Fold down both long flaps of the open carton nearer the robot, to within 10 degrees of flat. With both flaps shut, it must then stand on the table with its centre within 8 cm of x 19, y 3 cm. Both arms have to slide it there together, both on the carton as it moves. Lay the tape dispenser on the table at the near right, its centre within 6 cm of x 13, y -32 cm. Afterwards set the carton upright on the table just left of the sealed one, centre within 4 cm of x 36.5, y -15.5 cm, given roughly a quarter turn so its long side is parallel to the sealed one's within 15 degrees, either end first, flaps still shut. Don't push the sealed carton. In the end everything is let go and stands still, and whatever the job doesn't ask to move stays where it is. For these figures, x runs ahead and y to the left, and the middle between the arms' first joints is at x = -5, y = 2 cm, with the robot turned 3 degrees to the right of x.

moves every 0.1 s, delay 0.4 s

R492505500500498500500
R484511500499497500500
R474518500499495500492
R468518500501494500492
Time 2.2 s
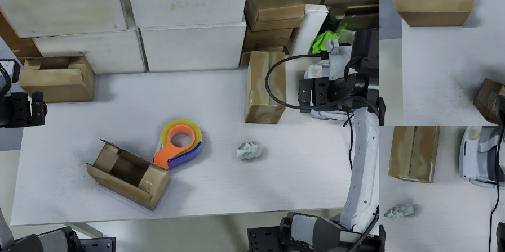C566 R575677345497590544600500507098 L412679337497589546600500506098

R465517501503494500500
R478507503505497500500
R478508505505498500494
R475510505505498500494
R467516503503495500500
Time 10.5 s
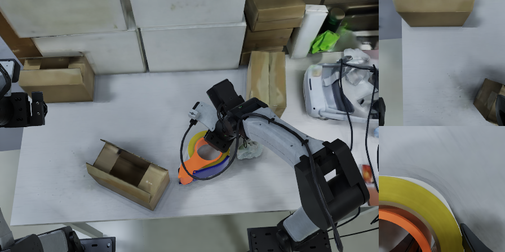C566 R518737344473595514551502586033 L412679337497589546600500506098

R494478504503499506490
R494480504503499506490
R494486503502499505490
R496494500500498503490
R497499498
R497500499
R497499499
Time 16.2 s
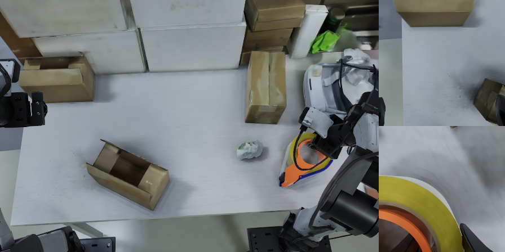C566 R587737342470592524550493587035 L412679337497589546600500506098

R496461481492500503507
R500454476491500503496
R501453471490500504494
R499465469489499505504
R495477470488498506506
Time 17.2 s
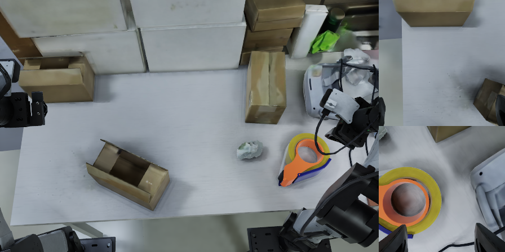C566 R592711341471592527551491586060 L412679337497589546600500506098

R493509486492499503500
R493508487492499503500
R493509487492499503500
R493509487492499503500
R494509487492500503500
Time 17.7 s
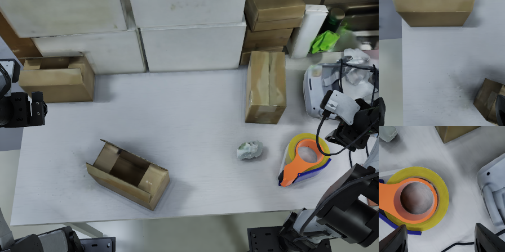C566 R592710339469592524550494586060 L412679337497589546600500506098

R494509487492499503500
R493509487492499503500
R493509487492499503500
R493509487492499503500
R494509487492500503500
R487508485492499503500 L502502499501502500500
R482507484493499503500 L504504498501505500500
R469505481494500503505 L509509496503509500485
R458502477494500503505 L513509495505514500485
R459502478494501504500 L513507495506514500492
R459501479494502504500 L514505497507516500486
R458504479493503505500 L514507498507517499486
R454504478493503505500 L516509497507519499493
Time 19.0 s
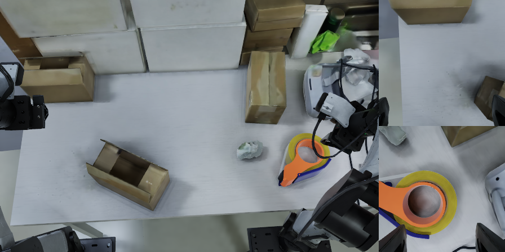C566 R587710336468592523548495587063 L413682336499589545600500502088

R468505482494504504500 L512505499507514499500
R469505483494505503507 L513504499507515499487
R466506483493505503507 L513505499508516498486
R458505481493503503500 L515509497507518498492
R472505486494505502500 L513505498506514498500
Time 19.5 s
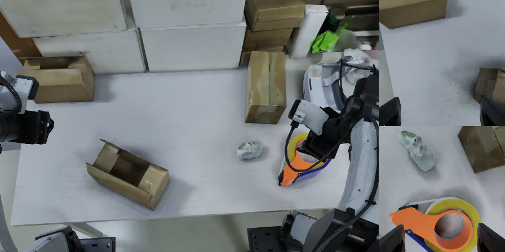C566 R570707331466591523545495589064 L418687333508587548599499484071

R475506486494506501505 L514504498507515498487
R472507487494507500505 L515505498508516498487
R463506485495505500500 L517509495507518497493
R477507490496506499500 L514505497506514498500
R480507493496509498500 L514505498506515497486
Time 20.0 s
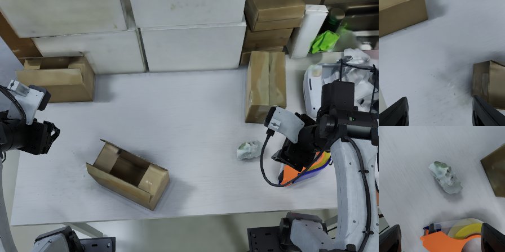C566 R555704326461590521544498590072 L422691332518585550595499468054

R477508494496509497500 L515506497507516497486
R467506491497506497500 L517509494507518496493
R479507496498508497500 L514505496506514497500
R480506499499510497507 L515504496507515496486
R476504499500510497507 L516505496507516496486
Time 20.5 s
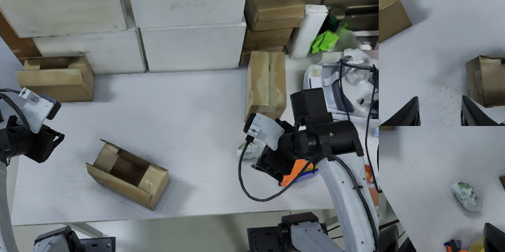C566 R542702320458589519542501591075 L426695330528582550588499453035

R466503496501507498500 L518509493506518495493
R477503502502508498500 L515505495505514496500
R476501506502510498505 L514504496506514496489
R471498506503510499505 L514504496506513495489
R460496501504507500500 L516507494505515495500
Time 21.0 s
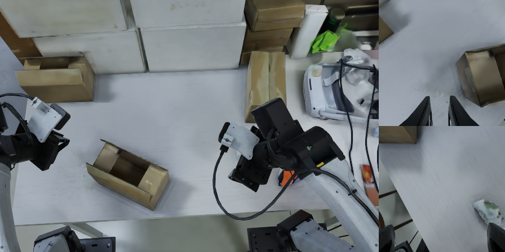C566 R528702314458589515540504592082 L430700328538580547579499438018

R471498505504508500500 L513503495504511495500
R471498507505509500500 L511501497504509496500
R468497506505509500500 L509500497503507496500
R458495502505507501500 L509502497502506496500
R468497505505507501500 L508501497501505496500
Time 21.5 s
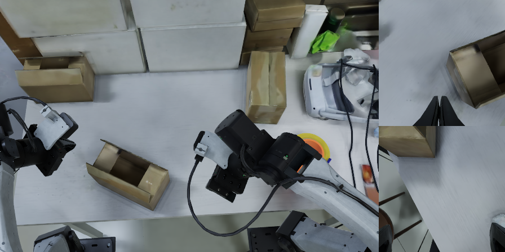C566 R516701309458590513539505592086 L434704326547577543569499427004

R468499506505508501512 L507500498501504496500
R465501505505507501512 L507499498501503496500
R457501502505506501506 L506499498500503496500
R466502505505506502500 L506499498500502496500
R470502507506507502500 L506499498500502496500
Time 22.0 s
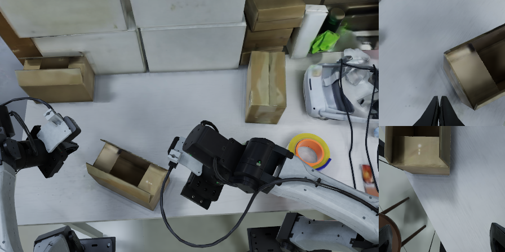C566 R504699305458589514540505591089 L435704326550576543564501423004

R473503507506507502500 L506499498500502496500
R471503506506505502500 L506499498500502496500
R474505506505505502500 L506499498500502495500
R478504508505505502500 L506499498500502496500
R481503508505505502500 L506499498500502496500
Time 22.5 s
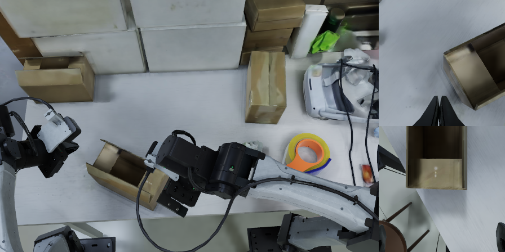C566 R492700303458589515541504591098 L435705326550576542563502423004

R483503508505505502500 L506499498500501496500
R484504507505504501500 L506499498499501496500
R484504507505504501500 L506499498499501496500
R484504507505504501500 L506499498499501496500
R485504508505504501500 L505499498500501496500
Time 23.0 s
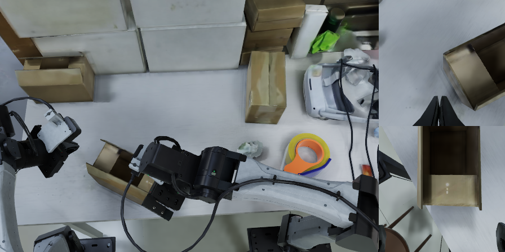C566 R485701301457589516542504591098 L436704326550575542563502422004

R488503508505504501500 L505499498500501496500
R491503509505504501500 L505499498499501496500
R492503509505504501500 L505499497499501496500
R493503509505504500500 L504500497499501497500
R493503509505504500500 L504499497499501497500
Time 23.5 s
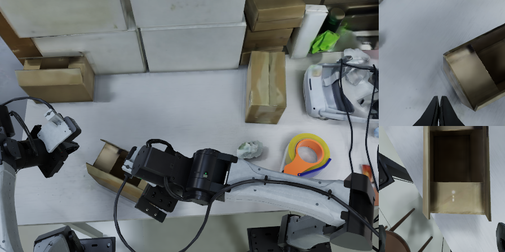C566 R482701301456588516542505591098 L436704326551575543563502422004

R493503508505504500500 L504499497499501497500
R494504508505504500500 L504500497499501497500
R494504508505504500500 L504500497499501497500
R494504508505504500500 L504500497499501497500
R494504508505504500500 L504500497499501497500
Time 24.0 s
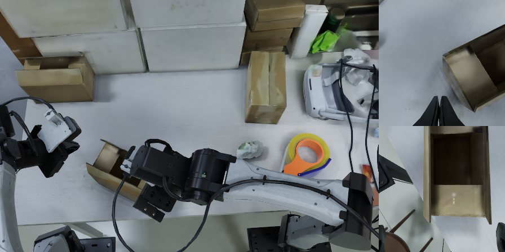C566 R481701301456588516542505591098 L436704326551575542563501422004

R494504508505504500500 L504499497499501497500
R494504508505503500500 L504500497499501497500
R494504509505503500500 L503500498
R494504509505503500500 L502500498
R494504508505503500500 L501501499
R494504508505503500500
R495504508505503500500
